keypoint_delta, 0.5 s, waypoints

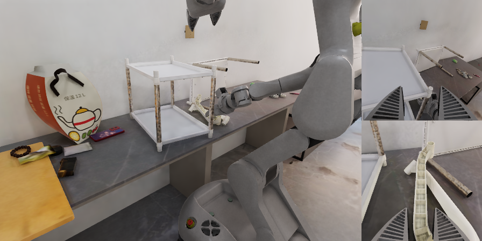R 174 452 1153, -27 56 78, 94 -2 34, 45. L 73 -18 777, 6 42 91, 97 -24 5, 64. Camera 503, 0 39 92, 100 0 0

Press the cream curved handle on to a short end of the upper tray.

R486526541503501500495502497 L500500500504499500496501500
